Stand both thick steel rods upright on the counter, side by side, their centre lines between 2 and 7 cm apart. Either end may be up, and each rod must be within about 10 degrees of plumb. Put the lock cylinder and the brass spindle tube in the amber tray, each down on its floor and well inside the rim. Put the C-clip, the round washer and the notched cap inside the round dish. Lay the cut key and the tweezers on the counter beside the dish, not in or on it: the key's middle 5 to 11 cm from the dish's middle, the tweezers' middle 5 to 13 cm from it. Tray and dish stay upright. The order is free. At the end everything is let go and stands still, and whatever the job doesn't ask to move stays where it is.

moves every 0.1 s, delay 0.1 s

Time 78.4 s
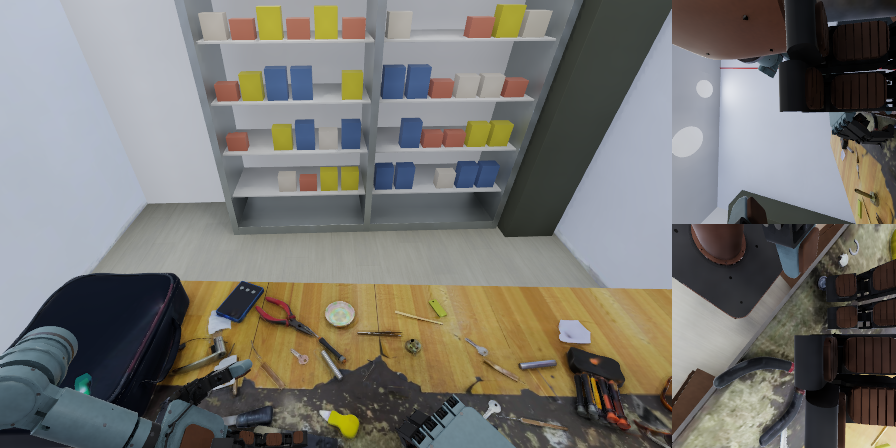C538 R537664296504600501520501402028e634616259 L475621300576439522565566461146e357595276 E500537

R500498500 L508504499501502500500
R500495500 L517508499501505500500
R500488500 L530513498500509500500
R500482500 L540518497500511500500
R498489502500495500500 L540522497499507500500
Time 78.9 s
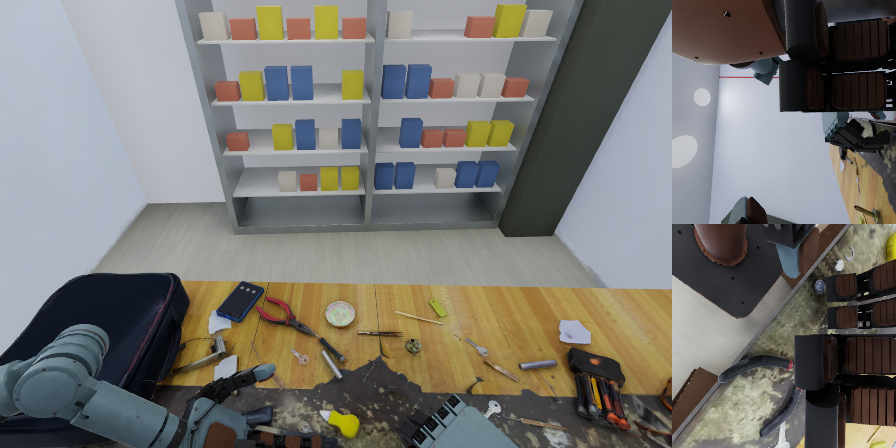C538 R537660295505600501521500402028e636614260 L487626300578439512559566454146e366600280 E500537

R496498504500490500500 L540525496499503500500
R495502508500484500500 L534522496
R492502510501478500500 L526517497
R493503513502476499500 L517512498
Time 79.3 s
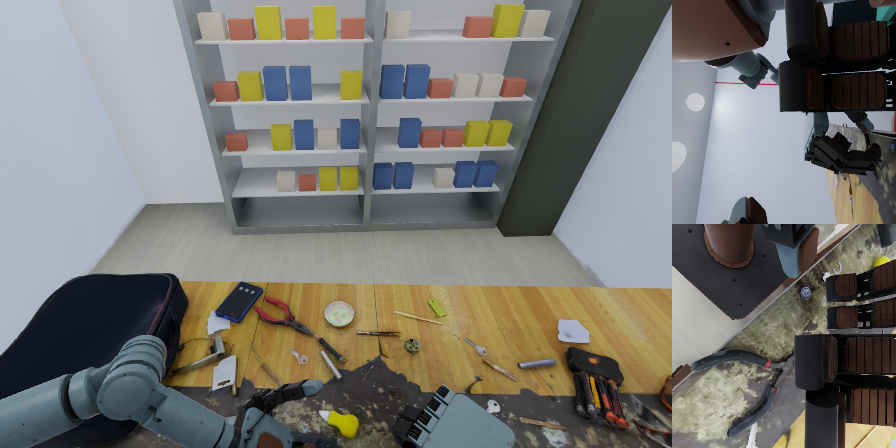C538 R534659297503600501544500410028e640608266 L500636298579439510558566452147e379607282 E500537

R494503513502477498500e508481516 L510507498
R493503511501477499500e503487513 L504503499
R492503513501477499500
R495503512503481498500
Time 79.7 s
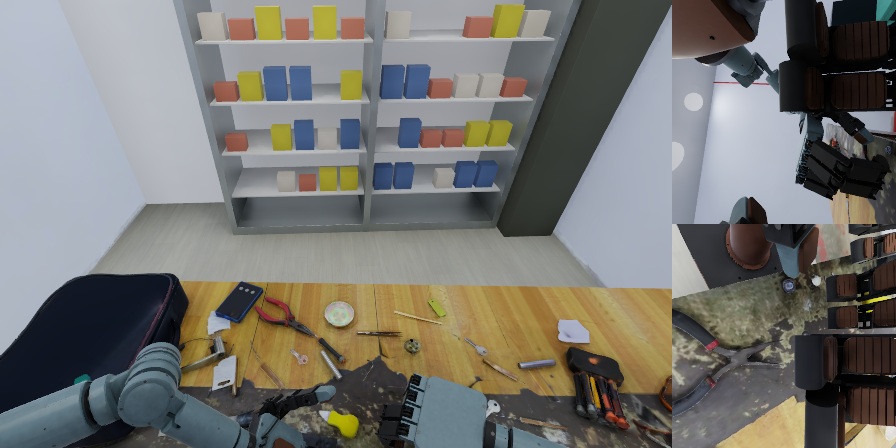C538 R530661301502600501573499431029e641600275 L503637298578439511558566452146e383609282 E500537

R495502510504485499500
R497502507503490499500
R499501505503493499500
R499500502501497500500
